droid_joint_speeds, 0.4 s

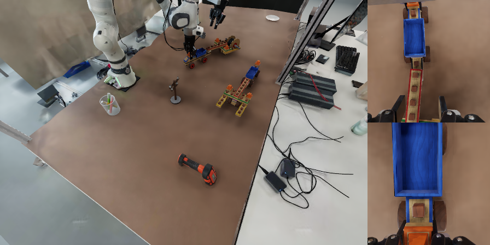R joints 36 11 13 -137 -4 149 -13, 323 -136 87, 1 2 -100, 91 -41 0, 32. L joints -24 9 -20 -117 -16 129 84, 399 84 234, -14 -24 -96, -89 46 1, 46. Camera 821 -1087 765, -29 48 -83, 87 49 -2

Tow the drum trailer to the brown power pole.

[-0.11, -0.12, 0.02, -0.17, 0.07, 0.05, -0.48, 1.00, 0.07, -0.25, 0.01, -0.17, -0.10, -0.10, 0.11, 0.49]
